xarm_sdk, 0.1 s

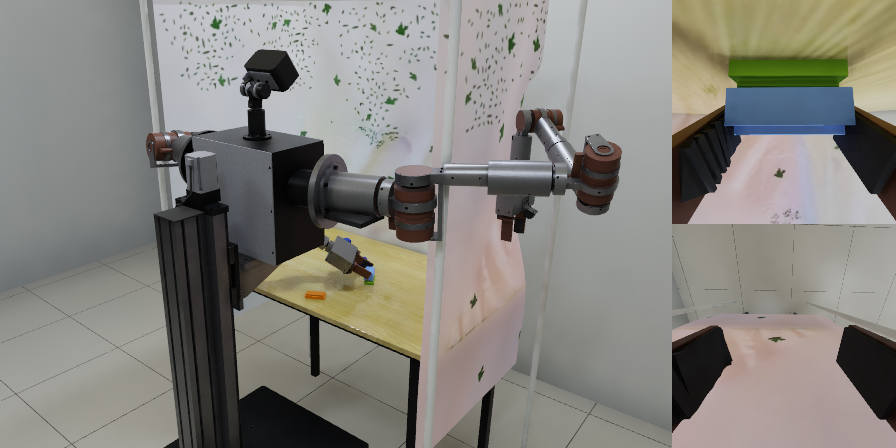R 348 -520 333, -2 -2 -100, -100 -2 2, 72. L 436 8 40, 44 -74 -51, 86 52 -1, 64. Camera -1036 -1082 874, 72 60 -34, 64 -77 0
right.set_servo_cartesian([348.4, -519.8, 332.9, 178.8, -1.3, -89.0])
right.set_gripper_position(849)
left.set_servo_cartesian([435.8, 8.1, 40.5, -178.9, 59.3, 122.0])
left.set_gripper_position(759)

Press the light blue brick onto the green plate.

right.set_servo_cartesian([348.4, -519.7, 332.8, 178.9, -1.3, -89.0])
right.set_gripper_position(841)
left.set_servo_cartesian([435.8, 8.2, 40.4, -178.9, 59.3, 122.0])
left.set_gripper_position(629)
